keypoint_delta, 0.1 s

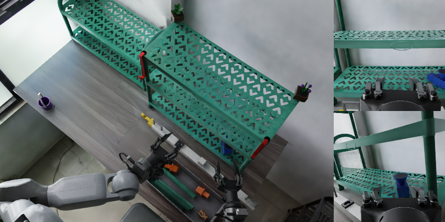R 236 1194 342, -2 18 98, 99 14 0, 65. L 37 1138 425, 63 26 74, 76 1 -65, 55. Camera 1320, 0 90 43, 100 0 0

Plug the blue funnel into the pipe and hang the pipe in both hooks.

R495501510505509501514506494 L521512481502517492496518499
